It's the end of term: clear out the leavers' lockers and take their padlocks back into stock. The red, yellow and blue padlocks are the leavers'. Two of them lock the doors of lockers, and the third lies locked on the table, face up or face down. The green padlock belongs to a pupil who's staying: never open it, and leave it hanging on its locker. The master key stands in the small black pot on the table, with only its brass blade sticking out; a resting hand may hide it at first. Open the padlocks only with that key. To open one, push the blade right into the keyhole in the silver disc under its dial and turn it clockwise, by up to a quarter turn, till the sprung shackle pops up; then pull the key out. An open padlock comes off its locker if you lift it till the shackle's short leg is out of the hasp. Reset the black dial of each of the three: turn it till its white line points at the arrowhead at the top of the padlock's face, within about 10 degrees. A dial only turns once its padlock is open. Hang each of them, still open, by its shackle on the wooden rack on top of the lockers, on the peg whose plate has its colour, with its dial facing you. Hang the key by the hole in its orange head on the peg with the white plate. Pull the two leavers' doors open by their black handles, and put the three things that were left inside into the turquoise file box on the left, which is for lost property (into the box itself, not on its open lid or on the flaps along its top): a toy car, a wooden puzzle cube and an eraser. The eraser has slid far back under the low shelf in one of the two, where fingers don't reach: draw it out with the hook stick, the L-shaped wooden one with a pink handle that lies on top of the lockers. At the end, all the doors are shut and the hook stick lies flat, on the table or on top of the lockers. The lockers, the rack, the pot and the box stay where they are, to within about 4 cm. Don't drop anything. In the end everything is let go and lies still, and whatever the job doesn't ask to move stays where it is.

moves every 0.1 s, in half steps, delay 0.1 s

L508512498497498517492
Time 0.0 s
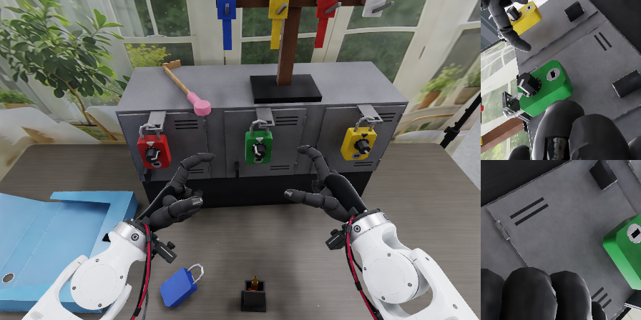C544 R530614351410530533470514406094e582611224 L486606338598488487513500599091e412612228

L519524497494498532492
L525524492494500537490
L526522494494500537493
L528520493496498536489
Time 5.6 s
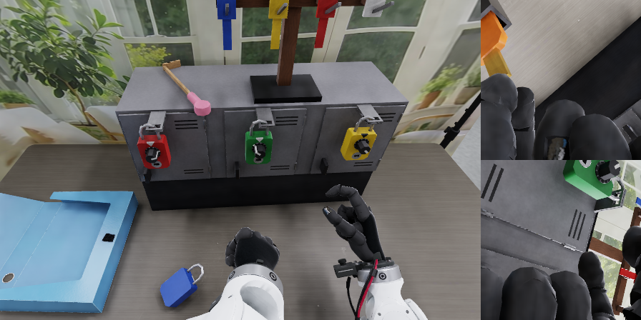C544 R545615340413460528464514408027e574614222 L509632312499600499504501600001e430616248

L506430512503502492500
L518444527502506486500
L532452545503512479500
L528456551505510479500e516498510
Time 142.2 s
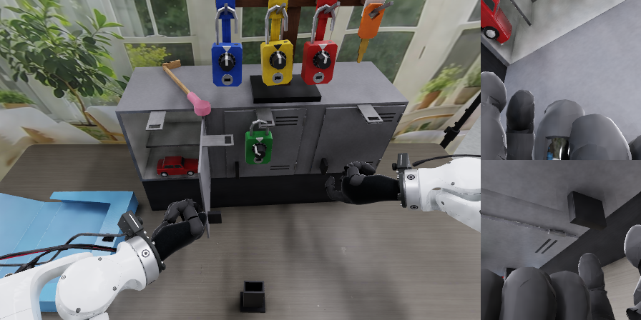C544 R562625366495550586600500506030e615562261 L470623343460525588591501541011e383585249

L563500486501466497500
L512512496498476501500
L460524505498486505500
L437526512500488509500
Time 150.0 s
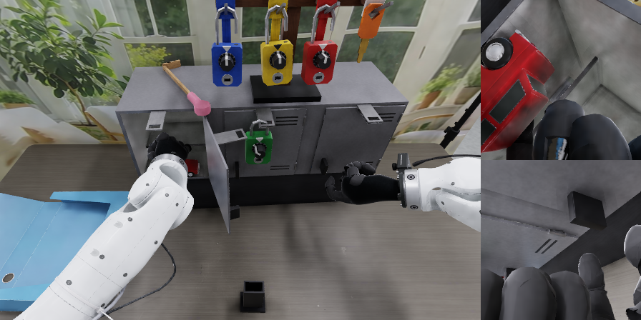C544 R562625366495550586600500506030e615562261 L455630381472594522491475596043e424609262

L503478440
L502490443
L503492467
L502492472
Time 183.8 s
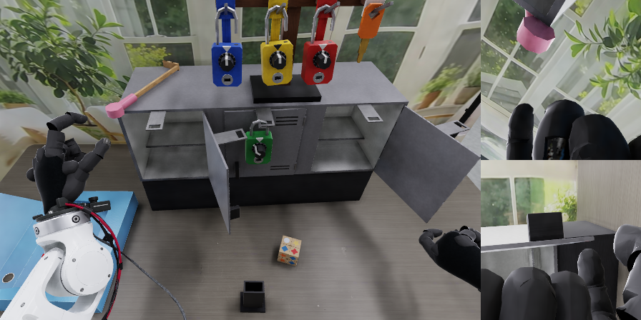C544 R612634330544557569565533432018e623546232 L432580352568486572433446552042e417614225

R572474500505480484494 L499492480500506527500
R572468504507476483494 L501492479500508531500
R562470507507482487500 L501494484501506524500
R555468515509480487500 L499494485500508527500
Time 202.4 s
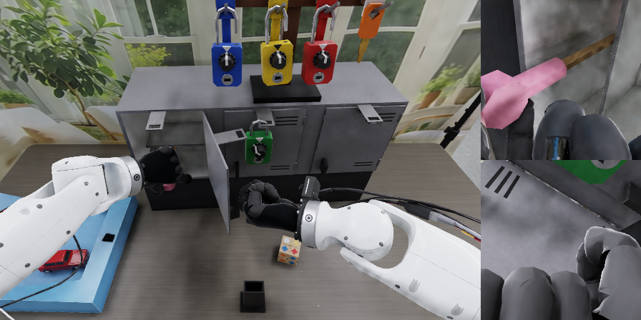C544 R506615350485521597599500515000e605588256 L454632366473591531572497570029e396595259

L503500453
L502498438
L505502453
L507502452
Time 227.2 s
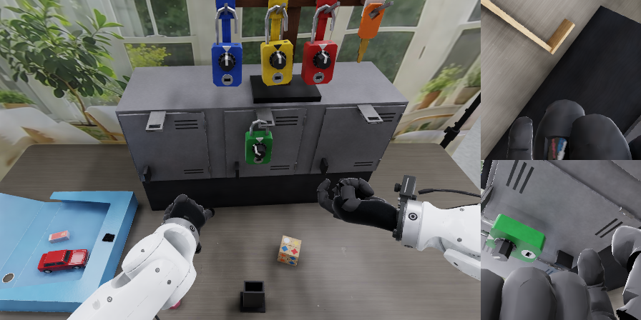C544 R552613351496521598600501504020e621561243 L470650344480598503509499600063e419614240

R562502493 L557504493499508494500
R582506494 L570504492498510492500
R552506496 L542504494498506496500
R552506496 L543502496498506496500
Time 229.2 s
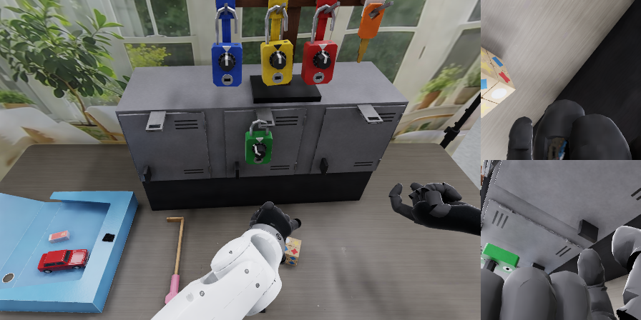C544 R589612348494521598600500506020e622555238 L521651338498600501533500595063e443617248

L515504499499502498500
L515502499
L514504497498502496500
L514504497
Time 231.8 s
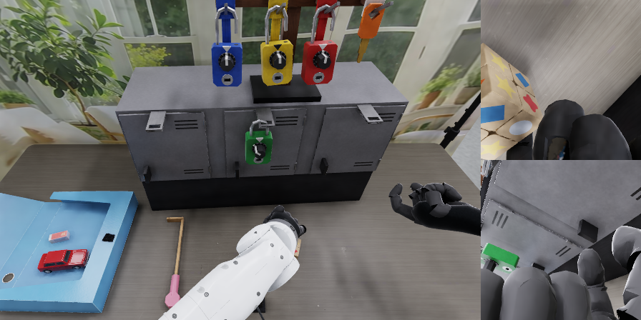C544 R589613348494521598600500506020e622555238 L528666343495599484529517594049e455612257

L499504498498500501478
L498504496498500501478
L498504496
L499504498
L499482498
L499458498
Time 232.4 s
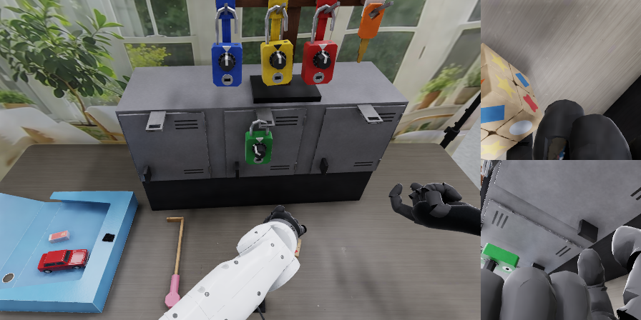C544 R589613348494521598600500506020e622555238 L528666342495598483529518594049e455612257

L502440504
L503434505
L501456506e489498510
L504478507e491498509
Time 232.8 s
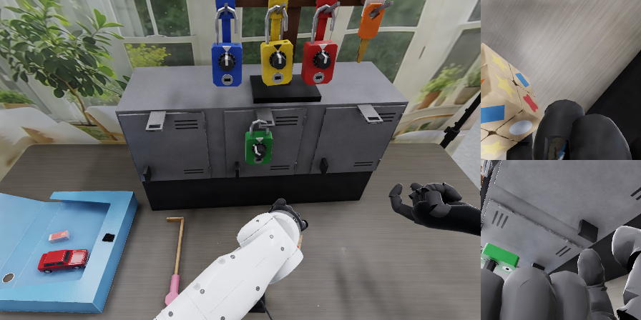C544 R589613348494521598600500506020e622555238 L528658341494598482529519594049e455612257

L501490506
L503490505
L503490505
L503490505
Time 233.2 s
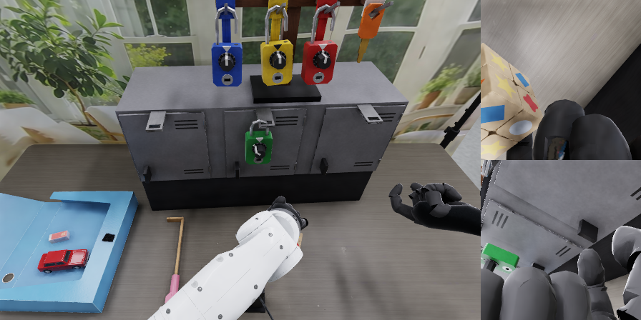C544 R589613348494521598600500506020e622555238 L528657342494598482529519594049e454612258

L504492503
L502496504
hold
hold
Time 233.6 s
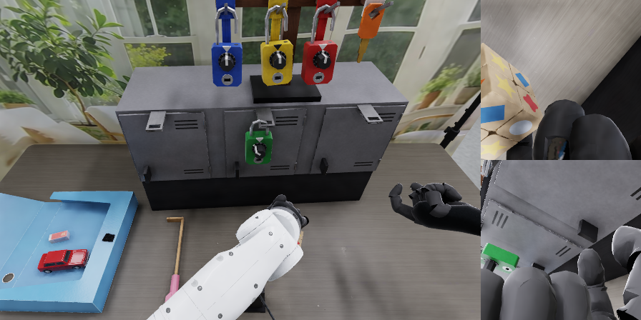C544 R589613348494521598600500506020e622555238 L528656342495598483529518594049e453612258

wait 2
L471496501
L441492503
L424492505
L453496504
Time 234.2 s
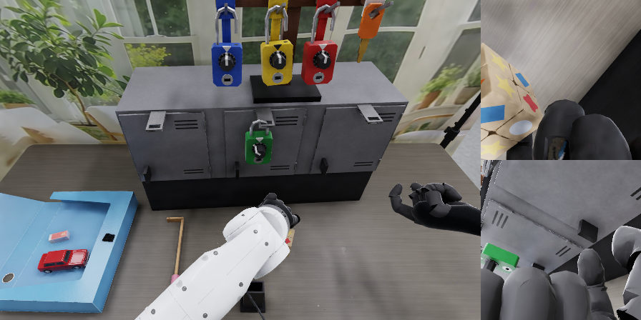C544 R589613348494521598600500506020e622555238 L521655343495598483530518594049e449613257

L453494504502498499490
L438492502
L424492505
L453494504
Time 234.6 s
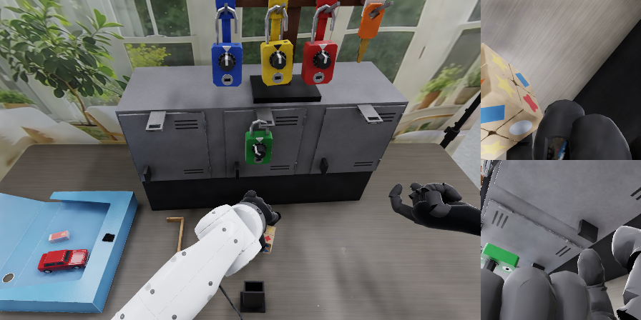C544 R589613348494521598600500506020e622555238 L509654344495599484529517594049e440615255

L453494504500498500490
L440494501
L422492506
L450494503
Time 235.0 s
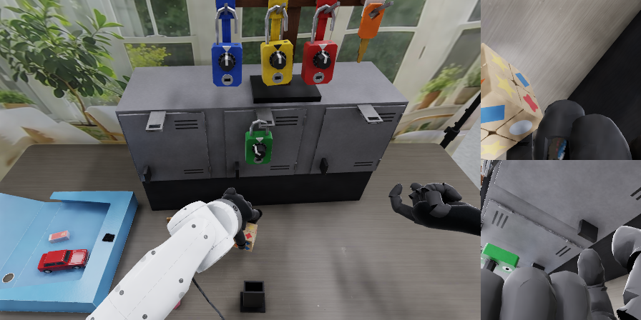C544 R589613348494521598600500506020e622555238 L498652345495598483528517594049e433615253

L450494503502498499490
L440494501
L424494505
L451494505
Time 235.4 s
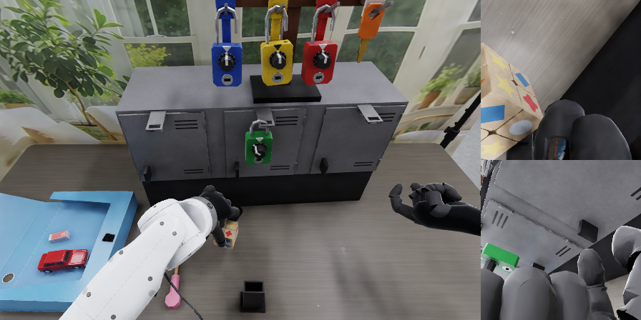C544 R589613348494521598600500506020e622555238 L486651346496599484528517595049e425614250

L450494503500498500490
L438494502
L422494506
L450494503
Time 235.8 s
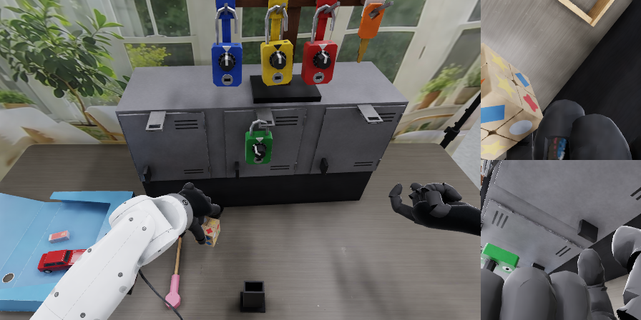C544 R589613348494521598600500506020e622555238 L474650347496599484528517595049e418613248

L452494502e466488495
L440494501e456484493
L421494504
L450496503
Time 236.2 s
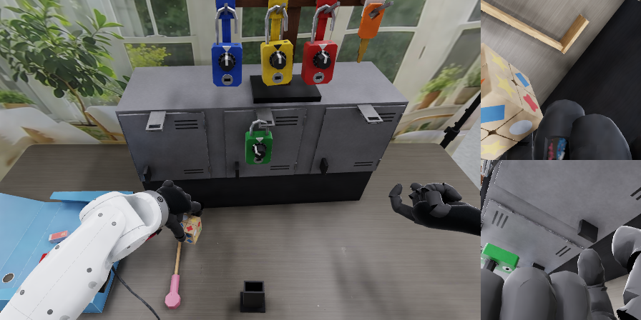C544 R589613348494521598600500506020e622555238 L462648347496599484527517595049e411610246

L450496503
L438496502
L420496505499496503490
L447498502
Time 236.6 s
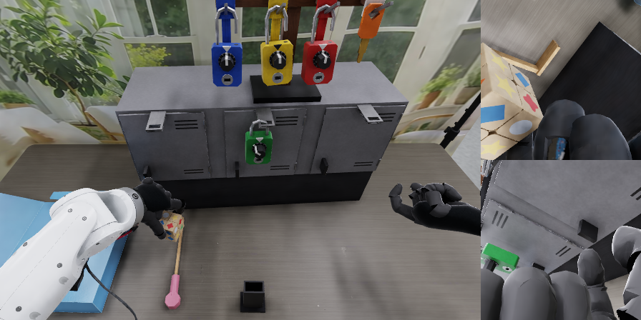C544 R589613348494521598600500506020e622555238 L451647348496599484527516595049e405607245

L450498503
L439498504
L420498505
L447500502
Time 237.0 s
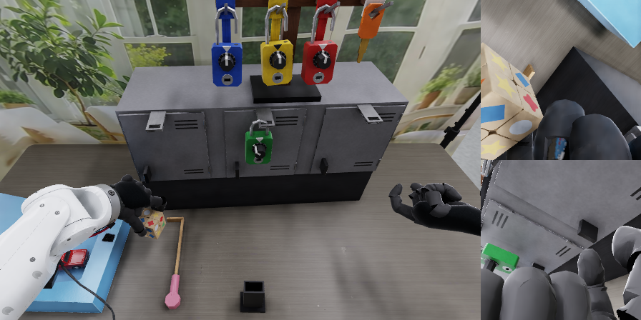C544 R589613348494521598600500506020e622555238 L439646349496599484527516595049e400604243

L448502504
L437500505
L419498508
L448500504
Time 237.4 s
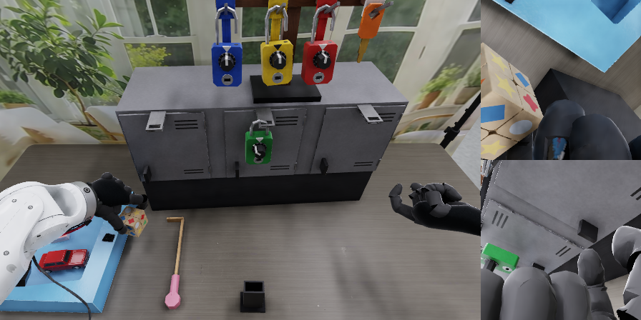C544 R589613348494521598600500506020e622555238 L428645351496599484527516595049e395601242

L448502504
L438502507
L420500511
L448498508e481478507
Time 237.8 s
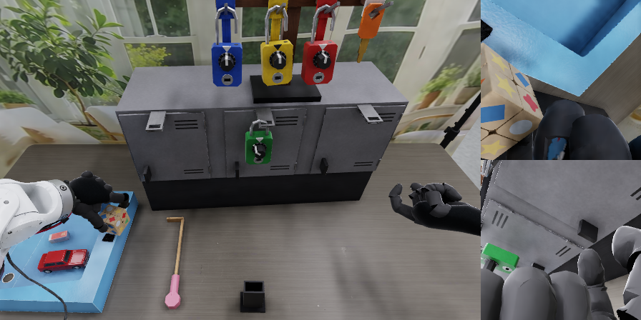C544 R589613348494521598600500506020e622555238 L416645352496599484527517595049e392597242

L448498508e482478509
L438502511
L424504514
L446502509
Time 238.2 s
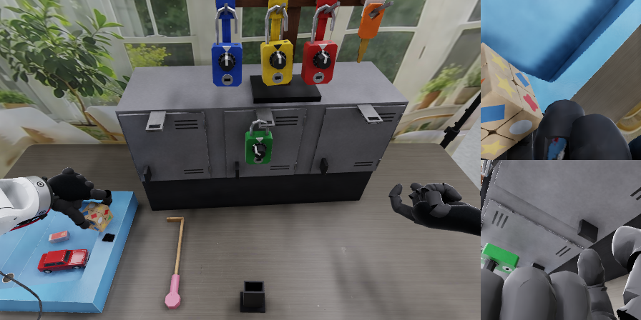C544 R589613348494521598600500506020e622555238 L404645354496599484527516595049e388593244

L450510507
L442520509498502501490
L427526510
L454514507e489478519
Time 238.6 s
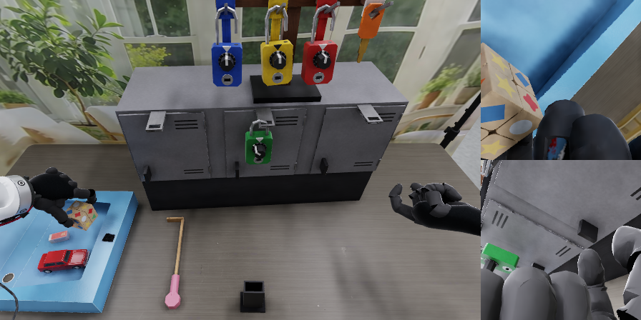C544 R589613348494521598600500506020e622555238 L393647357496599484527517595049e387591247

L481532503e495488512
L494550501
L494556496
L495542498
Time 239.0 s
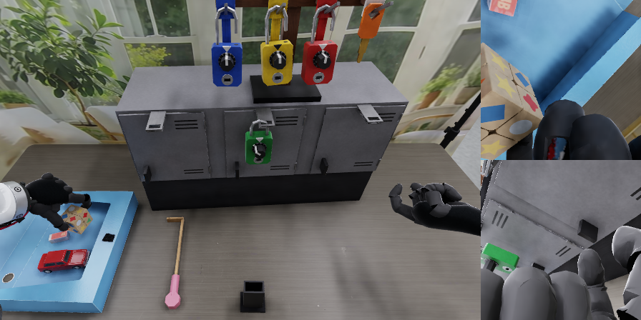C544 R589613348494521598600500506020e622555238 L389654357496599484527517595049e387589251

L497534499
L499520498
L500516500
L500516500
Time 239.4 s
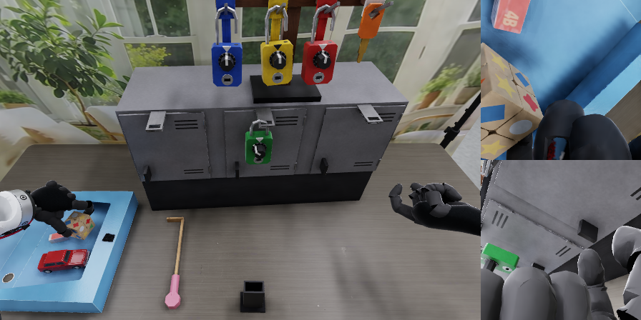C544 R589613348494521598600500506020e622555238 L388660357496599483527517595049e388591252

L502520499
L500518500
L500516500
L499516498
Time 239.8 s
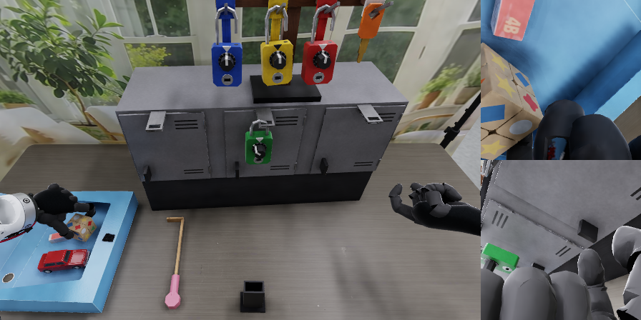C544 R589613348494521598600500506020e622555238 L388663358496599483527517595049e389591253

L501516497
L502510499500500500516
L502504499500500500516
L500502500501500502510
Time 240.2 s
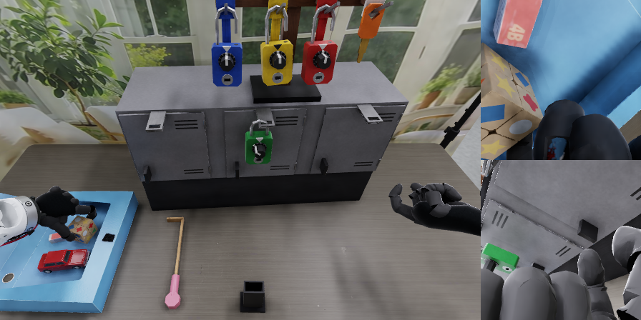C544 R589613348494521598600500506020e622555238 L388665357496599484527517595053e390592254

hold
hold
L500502496
L501502497
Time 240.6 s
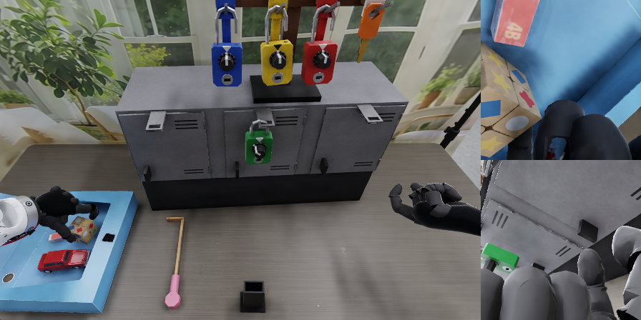C544 R589613348494521598600500506020e622555238 L388665358495599484526517595059e390592254

hold
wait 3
L498462501
L500426500
L500404504
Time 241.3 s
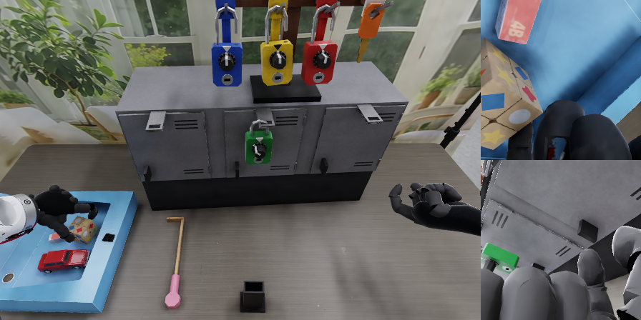C544 R589613348494521598600500506020e622555238 L388661357495598483526518595059e389591252

L503406501
L501406502
L501406502
L503406501e470456495
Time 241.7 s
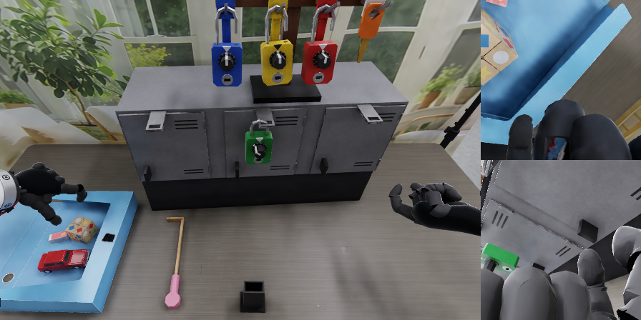C544 R589613348494521598600500506020e622555238 L388642357495598483526517595059e384586249

L503406501e470450498
L501446502
L504484503
hold
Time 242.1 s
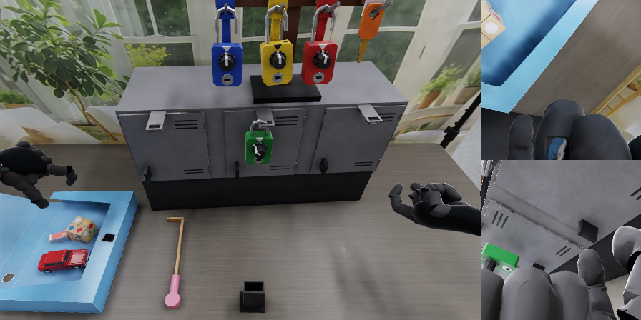C544 R589613348494521598600500506020e622555238 L388628357495599484526517595059e379579248

hold
hold
hold
hold
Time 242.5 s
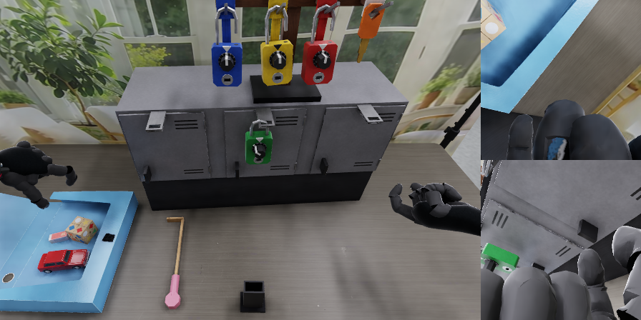C544 R589613348494521598600500506020e622555238 L388628357495599484526517595059e379579248

hold
hold
hold
hold
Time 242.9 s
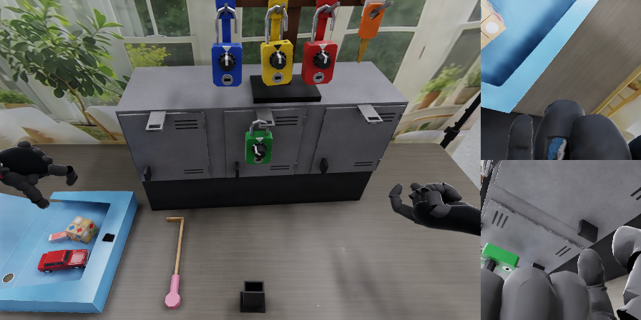C544 R589613348494521598600500506020e622555238 L388628357495599484526517595059e379579248

hold
hold
hold
hold
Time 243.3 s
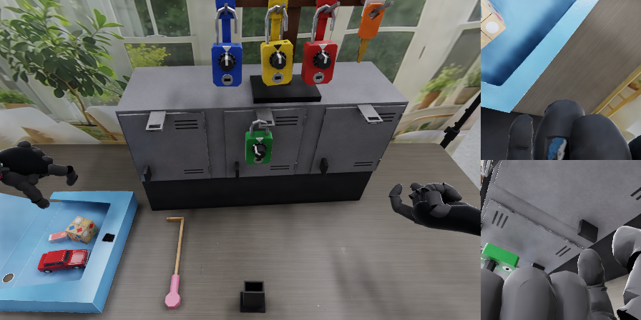C544 R589613348494521598600500506020e622555238 L388628357495599484526517595059e379579248

done
